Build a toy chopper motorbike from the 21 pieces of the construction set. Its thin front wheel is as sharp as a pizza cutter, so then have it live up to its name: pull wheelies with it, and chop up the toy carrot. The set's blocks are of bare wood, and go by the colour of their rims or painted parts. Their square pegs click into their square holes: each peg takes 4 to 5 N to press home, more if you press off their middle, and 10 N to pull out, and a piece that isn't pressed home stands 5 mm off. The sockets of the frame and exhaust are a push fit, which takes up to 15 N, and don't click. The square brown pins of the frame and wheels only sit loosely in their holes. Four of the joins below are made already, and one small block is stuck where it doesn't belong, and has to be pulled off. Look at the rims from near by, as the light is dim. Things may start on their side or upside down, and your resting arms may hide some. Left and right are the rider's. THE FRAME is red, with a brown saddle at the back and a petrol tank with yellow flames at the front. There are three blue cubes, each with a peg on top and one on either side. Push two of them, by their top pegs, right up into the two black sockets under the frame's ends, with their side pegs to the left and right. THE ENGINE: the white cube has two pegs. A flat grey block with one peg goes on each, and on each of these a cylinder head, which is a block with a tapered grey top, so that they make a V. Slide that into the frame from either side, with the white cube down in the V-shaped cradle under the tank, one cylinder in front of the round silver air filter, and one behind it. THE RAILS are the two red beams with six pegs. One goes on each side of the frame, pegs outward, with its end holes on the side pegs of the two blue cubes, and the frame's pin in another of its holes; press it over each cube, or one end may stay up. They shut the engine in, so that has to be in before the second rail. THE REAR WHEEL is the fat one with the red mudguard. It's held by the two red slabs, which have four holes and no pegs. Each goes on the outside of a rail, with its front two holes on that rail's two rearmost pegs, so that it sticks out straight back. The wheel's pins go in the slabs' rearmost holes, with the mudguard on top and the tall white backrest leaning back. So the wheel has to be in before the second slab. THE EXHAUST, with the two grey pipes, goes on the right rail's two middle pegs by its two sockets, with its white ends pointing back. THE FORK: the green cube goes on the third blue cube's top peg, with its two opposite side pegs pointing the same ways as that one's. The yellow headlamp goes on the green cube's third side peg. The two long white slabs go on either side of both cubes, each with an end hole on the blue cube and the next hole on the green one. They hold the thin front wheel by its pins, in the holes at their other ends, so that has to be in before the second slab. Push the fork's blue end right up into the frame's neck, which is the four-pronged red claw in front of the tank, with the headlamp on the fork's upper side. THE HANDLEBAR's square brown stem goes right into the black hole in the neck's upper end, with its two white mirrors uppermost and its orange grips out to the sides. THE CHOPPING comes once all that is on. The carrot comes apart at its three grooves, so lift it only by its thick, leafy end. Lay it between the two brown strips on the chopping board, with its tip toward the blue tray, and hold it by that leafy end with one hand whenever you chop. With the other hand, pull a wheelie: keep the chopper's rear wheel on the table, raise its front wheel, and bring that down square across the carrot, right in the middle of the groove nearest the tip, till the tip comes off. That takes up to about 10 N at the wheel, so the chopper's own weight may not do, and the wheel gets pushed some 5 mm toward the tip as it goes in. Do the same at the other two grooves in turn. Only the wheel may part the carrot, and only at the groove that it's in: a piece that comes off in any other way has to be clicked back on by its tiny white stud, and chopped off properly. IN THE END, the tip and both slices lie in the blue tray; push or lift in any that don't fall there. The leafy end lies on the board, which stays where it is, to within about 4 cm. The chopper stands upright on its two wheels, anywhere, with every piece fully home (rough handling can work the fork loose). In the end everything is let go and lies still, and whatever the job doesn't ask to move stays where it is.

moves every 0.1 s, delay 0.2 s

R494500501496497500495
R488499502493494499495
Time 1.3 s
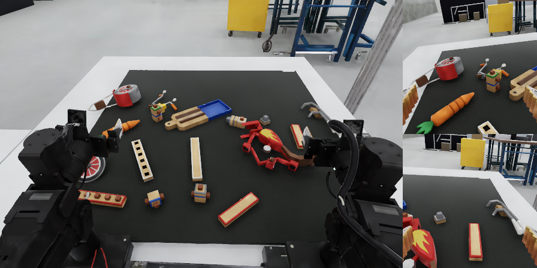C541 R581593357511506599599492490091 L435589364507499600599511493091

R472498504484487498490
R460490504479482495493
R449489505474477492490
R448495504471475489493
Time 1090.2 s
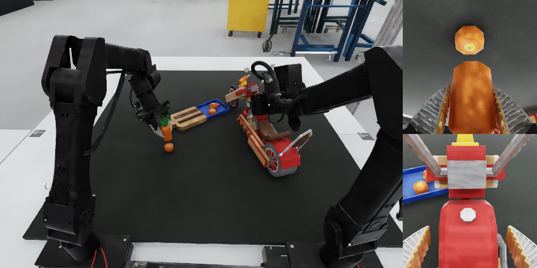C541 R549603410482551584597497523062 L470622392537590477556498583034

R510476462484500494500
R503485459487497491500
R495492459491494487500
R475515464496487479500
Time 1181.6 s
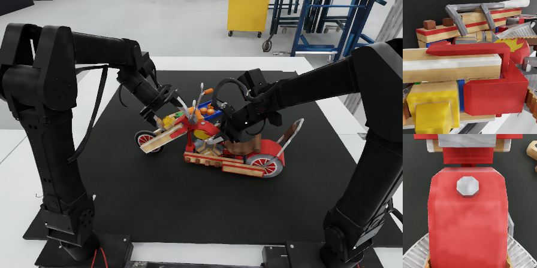C541 R506612374427566517522500598042 L483601379567573484570431482090

R501502500
R501502500
R501502500
R501502500
hold
R501502500
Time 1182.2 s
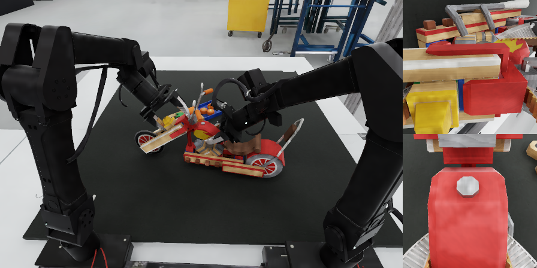C541 R506612374427566517522500598042 L483601378567573484571431484090

R501502500
R501502500 L500500501500500499493
R501502500 L500500501500500499493
L500500501500500499493
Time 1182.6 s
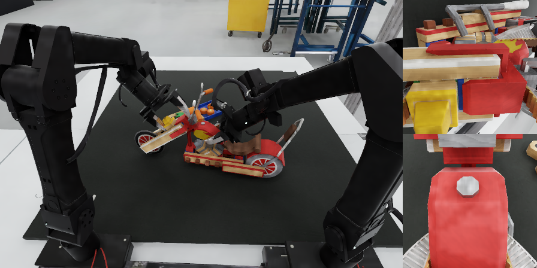C541 R506612374427566517522500598042 L483601379567573484571431484088

R501502500
hold
hold
R501502500
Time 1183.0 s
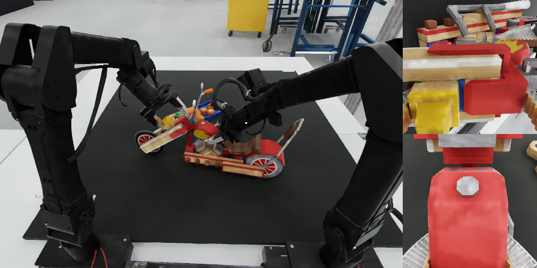C541 R506612374427566517522500598042 L483601379567573484571432484083

R501502500 L501499500500500499493
R501502500 L502498500500500499493
R501502500 L502498500500500499493
L501498500
R501502500 L501498500
R501502500 L501498500
L501498501
L501498500
L501498500
L501498500
L501498500
L501498500
L501498500
L501498500
L501498500
L501498500
L501498500
L501498500
L502498500
L502498500
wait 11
R501501500 L501499500500500499478
R501500500
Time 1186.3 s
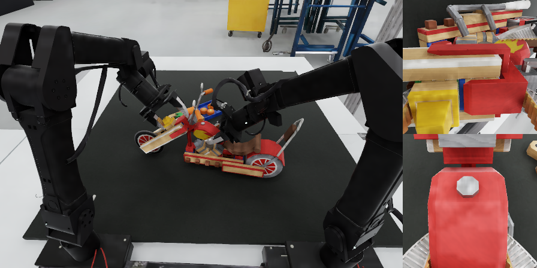C541 R506612374427566517522500598042 L483601379567573484571432484083

R501499500
R501498500
R501497500
R501497500
R501497500
R501497500
R501497500
R501497500
R501497500
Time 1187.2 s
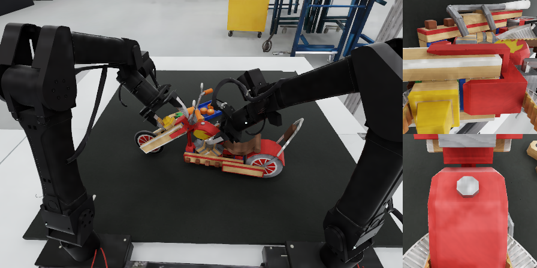C541 R506612374427566516522500598042 L483601379567573484571432485082

R501497500
R501497500
R501497500
R501497500
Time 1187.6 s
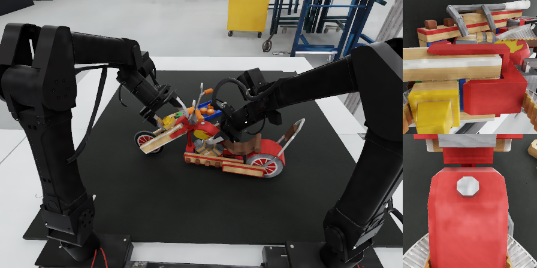C541 R506612374427567516521500598042 L483601378567573484571432485082

R501498500
R501498500
R500498500
R500498500
R501498501
R501498500
R501498500
R500498500
R500498500
R500498501
R500498500
R501498500
R501498500
R500498501
R501498501
R500498500
R500498501
R501498501
R500498501
R500498501
R500498501
R500498501
R500498501
R500498501
R500498501
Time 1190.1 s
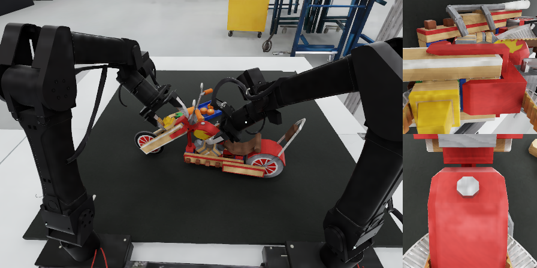C541 R506612374428567515521501598042 L483601378567572484571431486080

R500498501
R501498501
R501498501
R500498501
R500498501
R501498501
R501498501
R501498501
R501498501
R501498501
R501498501
R501498501
R501498501
R500498501
R500498501
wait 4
R500499501
R500501501 L499501501
R500502501 L499502501
R500502500 L500503500
R500503500 L500504500
R500504500 L500504500
R500504500 L500504500
R500504500 L500504500
R499504500 L500504500
R500504500 L500504500
R500504500 L500504500
R500504500 L500504500
R500504500 L500504500
R500504500 L500503500
R500504500 L500504500
R500504500 L500503500
R500504500 L500503500
R500503500 L500503500
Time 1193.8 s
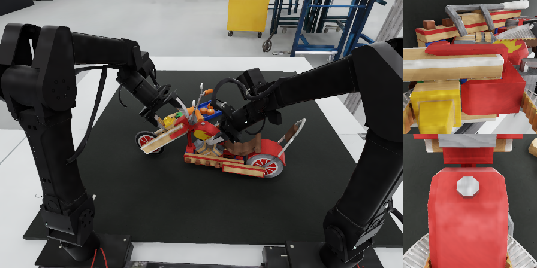C541 R506612374428567516522500598042 L483601378567572484571431485080

R501503500 L500503500
R501503500 L500503500
R501503499 L500503500
R501503499 L500503500
R501503500 L500503500
R501503500 L500503500
R501503500 L500503500
R501503500 L500503500
R501503500 L500503500
R501503500 L500503500
